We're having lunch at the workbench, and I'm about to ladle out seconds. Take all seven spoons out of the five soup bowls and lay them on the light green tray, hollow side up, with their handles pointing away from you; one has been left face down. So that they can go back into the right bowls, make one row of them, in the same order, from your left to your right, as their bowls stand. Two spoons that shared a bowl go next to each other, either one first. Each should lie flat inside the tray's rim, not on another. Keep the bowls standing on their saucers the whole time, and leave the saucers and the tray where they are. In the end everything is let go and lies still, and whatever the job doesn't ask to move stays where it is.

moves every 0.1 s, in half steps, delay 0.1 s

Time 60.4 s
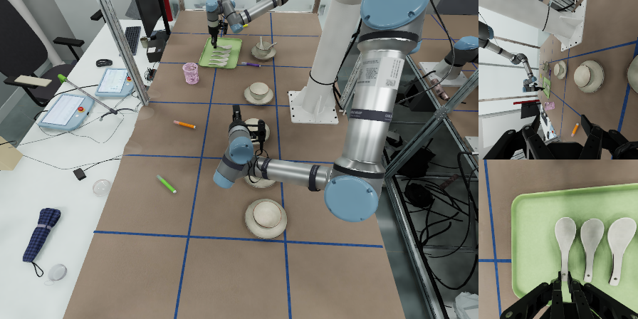C555 R457750678499598517488517402016 L495686434493545589504589455087

R500502500500500500513
R498480501500500500506
R498456501
R502412499502502499500
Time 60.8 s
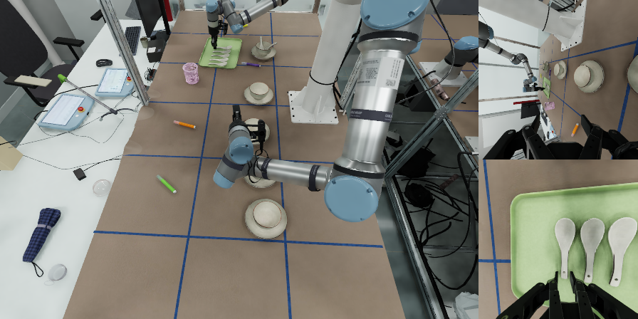C555 R456750678499598517488517402029 L495686434493545589504589455087

R504374501
R551360495510524505500
R595354488518546509500
R649384481526570517506
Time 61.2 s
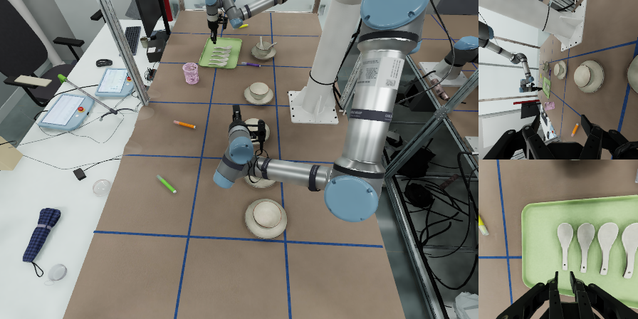C555 R458738677499598519485518403029 L495686434493545589504589455087

R689412475532588522506
R718442468536600529506
R732458466540604534506
R738468464542606539500
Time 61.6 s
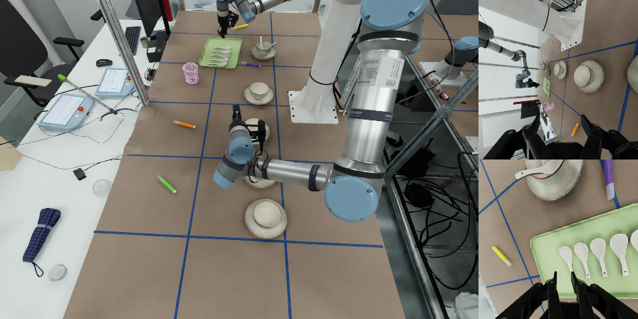C555 R481726673500594533447528420035 L495686434493545589504589455087

R741470465543606545500
R739472466543602550500
R737474467544600553500
R716474469539588553500
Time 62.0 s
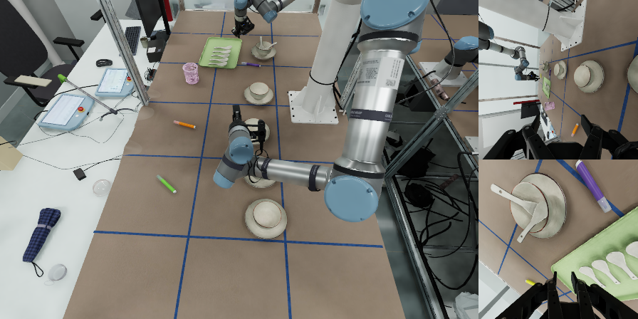C555 R510723668502587549414526456035 L495686434493545589504589455087

R695476473537578551500
R657480479530562543500
R625484484524548537500
R582488489516532524500
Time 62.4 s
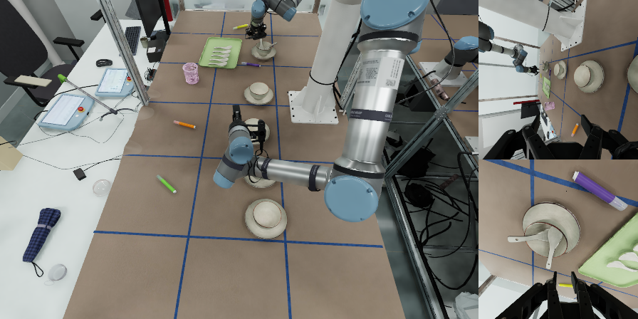C555 R532721665502579561401512488035 L495686434493545589504589455087

R551490495511520515500
R527494498507510508500
R513496500503504503500
R507496502
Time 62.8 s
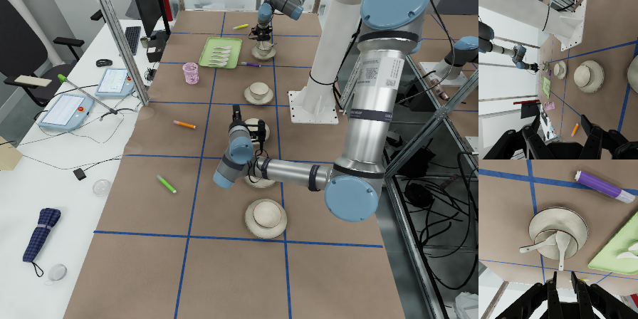C555 R538721664502577564400506496035 L495686434493545589504589455087

R503496503
R503496503
hold
hold
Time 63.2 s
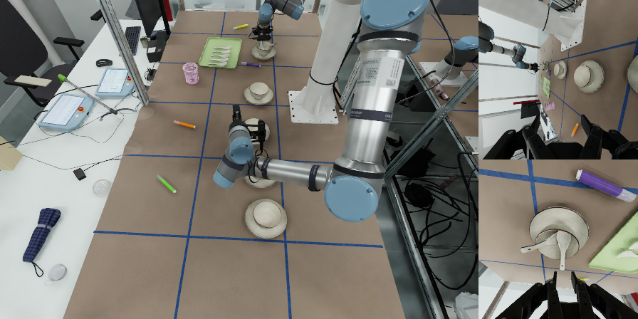C555 R539720664502577564400506497035 L495686434493545589504589455087

hold
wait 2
R500518519492502502500
R500532540485502505500
R501554563478504505500
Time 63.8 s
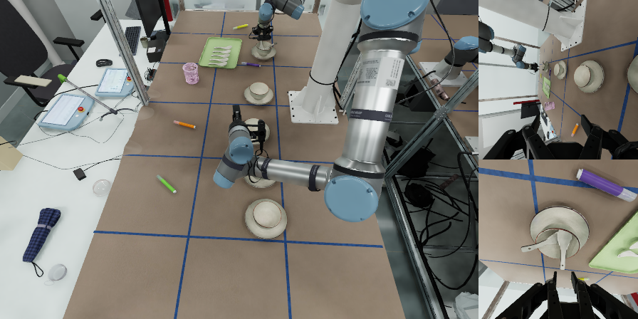C555 R539720665502577564400505497035 L495686434493545589504589455087

R501570579475504506500
R502570575480504504500
R503566564486502502500
R503548543492502502500
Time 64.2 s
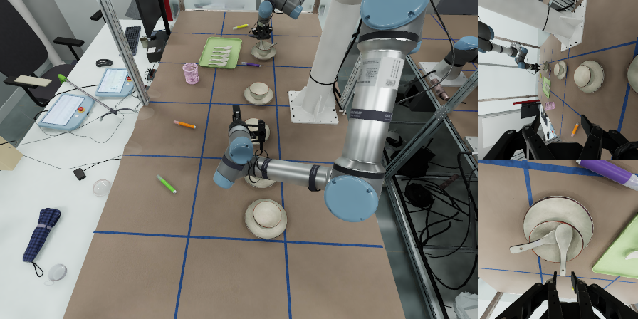C555 R539729674501583556400503498035 L495686434493545589504589455087

R502532527
R501518516498500501466
R500510508500500500466
R502506506500500500466
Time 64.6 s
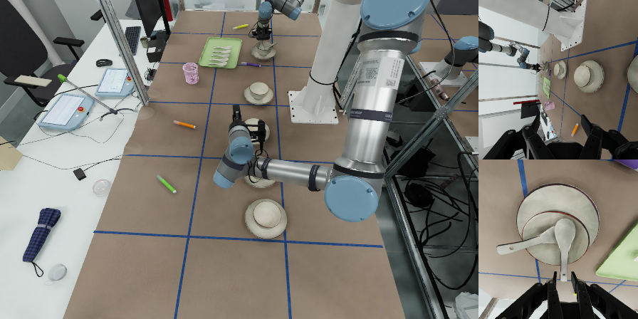C555 R539732676501584554400502498035 L495686434493545589504589455087

R501504504
R501502502500500500480
R500500500500500500484
R499476498500500500484
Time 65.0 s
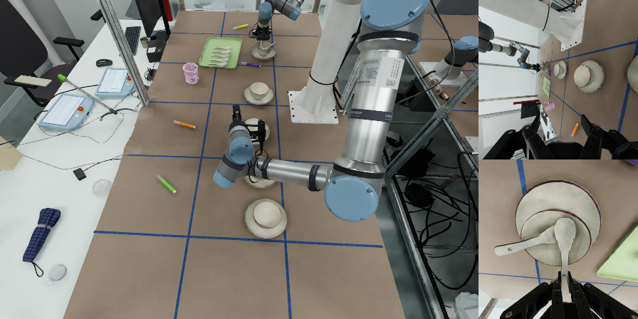C555 R539733677501584554400502498016 L495686434493545589504589455087

R499452498500500500484
R497406499
R495368497499498498490
R451354505492480488490
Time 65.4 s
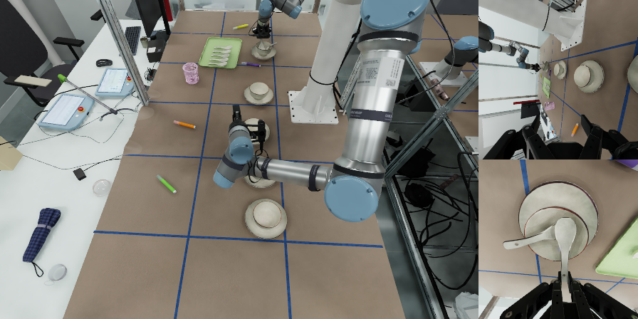C555 R539728677501584554400502498016 L495686434493545589504589455087

R410352513485462478490
R354398522477436467490
R312444527471416459490
R284486533468402458490
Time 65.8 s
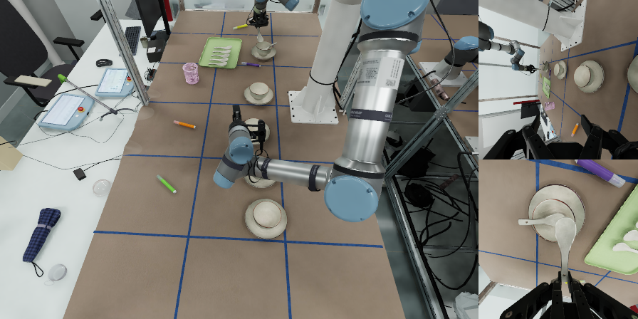C555 R530712679501586550402510484016 L495686434493545589504589455087

R266514537466394456490
R256528538466388458490
R251534539465384461490
R249538540467382466490
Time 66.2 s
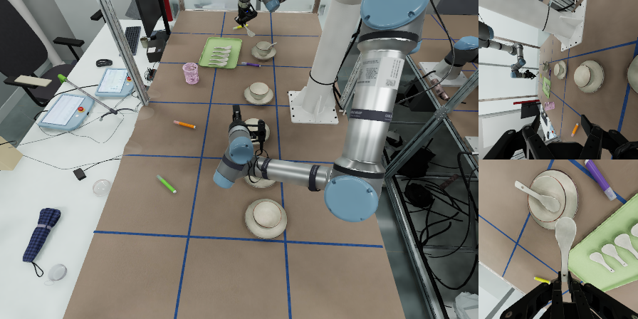C555 R501714683499593536424523439016 L495686434493545589504589455087

R249540540466380471490
R268570536468390477490
R291598533471398482490
R344622523479424488490
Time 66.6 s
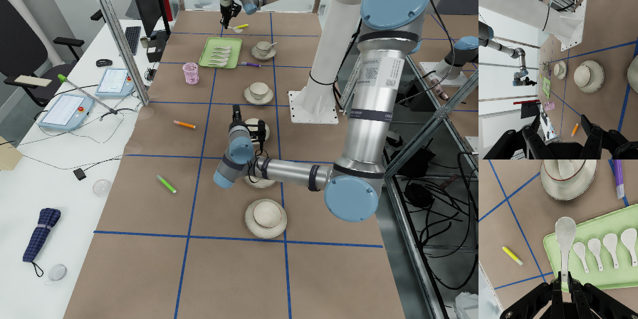C555 R472722688498598522464520409016 L495686434493545589504589455087

R392640517485446492490
R436626509491468497490
R465610502496482499490
R482576497497492499490
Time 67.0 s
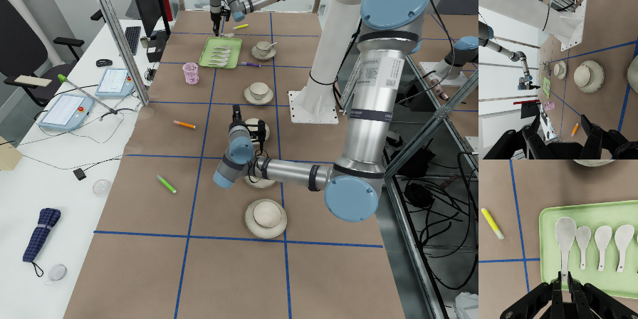C555 R460736691497599516484515402016 L495686434493545589504589455087

R491546497
R494524495
R494510495
R496502495
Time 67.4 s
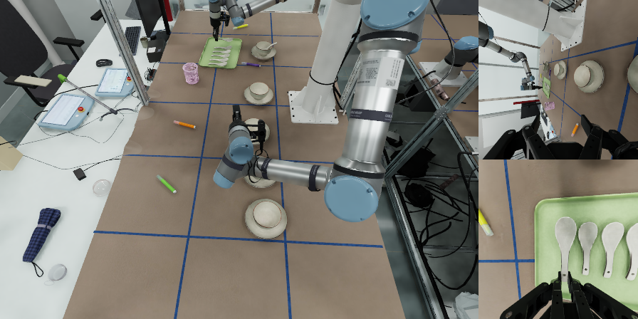C555 R459744691497599515486514402016 L495686434493545589504589455087

R496500495
R497498497
hold
hold
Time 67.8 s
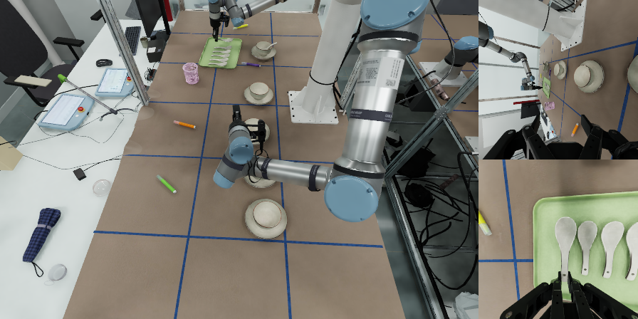C555 R458744690497599515487514402016 L495686434493545589504589455087

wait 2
R499514503505498503490
R499530503512498505490
R499538503509498503490
R499544504509498503490
R501534502
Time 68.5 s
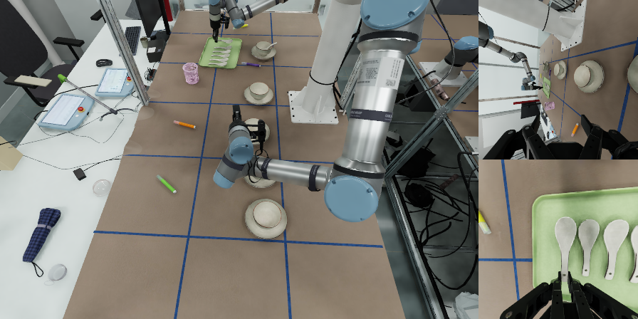C555 R458746690496598518487517402016 L495686434493545589504589455087

R501524502
R500516500502500499514
R500510500500500500512
R500506500500500500512
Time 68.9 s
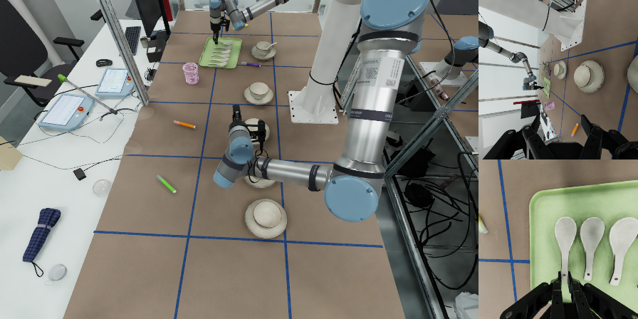C555 R458750691495598520487519403016 L495686434493545589504589455087

R500504500500500500512
R500480500500500500506
R500458500
R502414499
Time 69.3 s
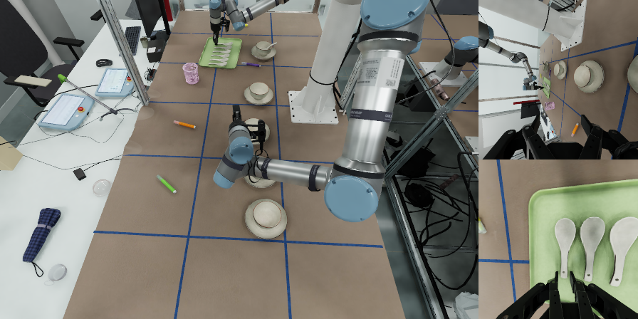C555 R458750690495598520487519403028 L495686434493545589504589455087

R504378501499496498500
R539362490500466485500
R571356478501436475500
R609386466500400460506
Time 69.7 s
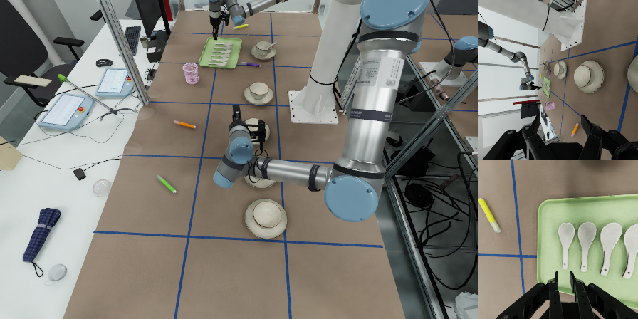C555 R459738690496598520492519402028 L495686434493545589504589455087

R637418456497376451506
R654448450494360445506
R665468445491352442506
R670480441484346440500
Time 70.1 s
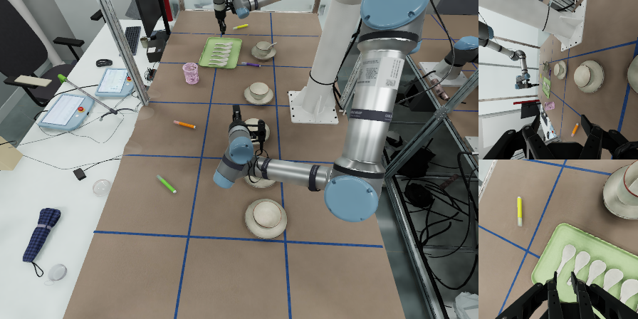C555 R473726685505598519541516410034 L495686434493545589504589455087

R672484441479346439500
R672486441473344439500
R672488441468346439500
R672488441462346438500
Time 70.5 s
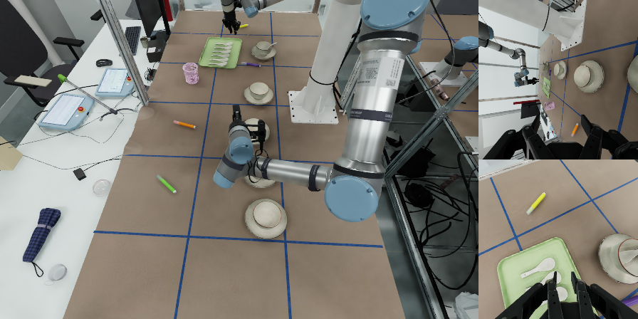C555 R493725678517597519588494453034 L495686434493545589504589455087

R672488441458348440500
R672488441452350439500
R672488441448350441500
R670486441442352441500
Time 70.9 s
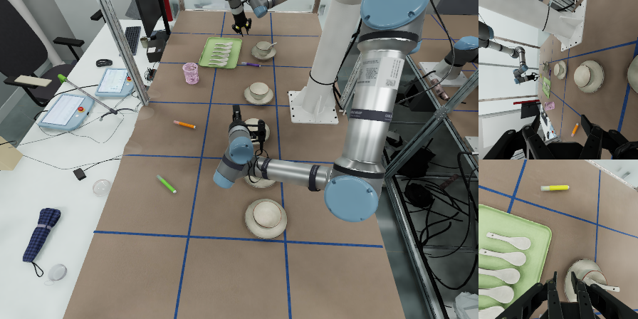C555 R514724670530594519593467517034 L495686434493545589504589455087

R670486441437354440500
R668486442434358441500
R666486442432362442500
R654488448433376447500
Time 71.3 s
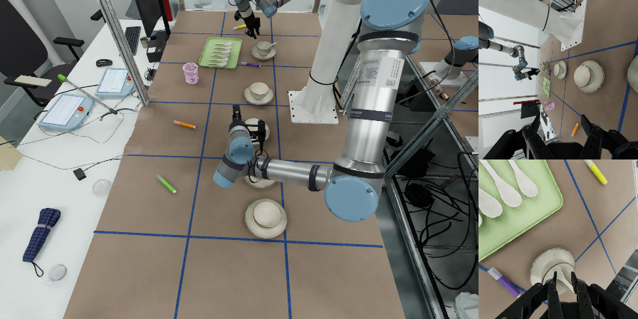C555 R536722662543588518547461579034 L495686434493545589504589455087

R638488453437390452500
R612490463446414462500
R589492470457432469500
R559494482471456480500
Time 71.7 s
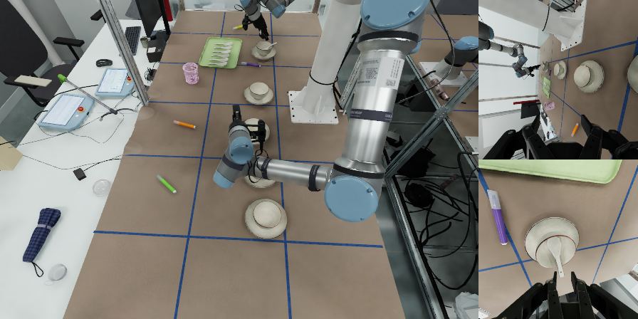C555 R552721657552584517502478598034 L495686434493545589504589455087

R538494488482472489500
R521496494490486495500
R512496498495492497500
R506498498
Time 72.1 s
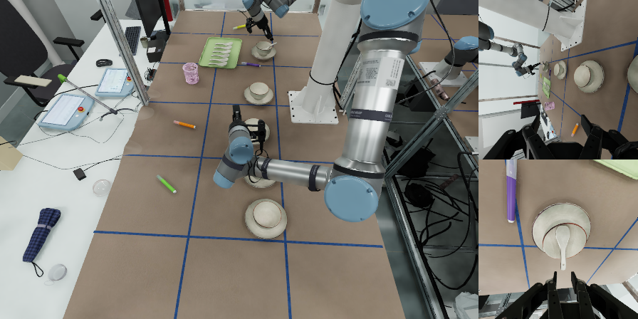C555 R556721655554583517490486598034 L495686434493545589504589455087

R504498499
hold
hold
hold
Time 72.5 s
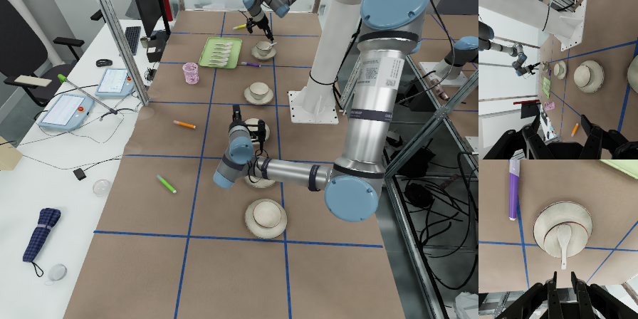C555 R557721655554583517489487598034 L495686434493545589504589455087

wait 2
R509514508490506503500
R519528515480512504500
R533552519471516507500
R545568524465520509500
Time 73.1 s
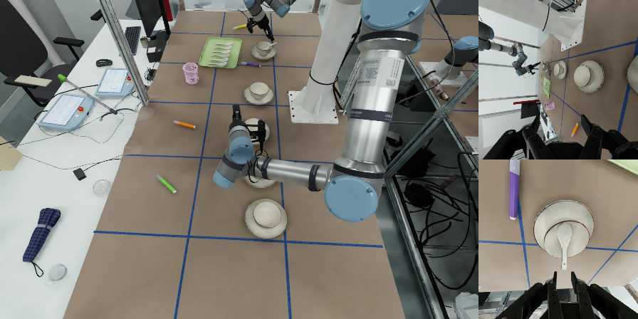C555 R558722655553583514491490599034 L495686434493545589504589455087

R546570519473516506500
R544564514480510504500
R532546509488506502500
R521530506494502502500
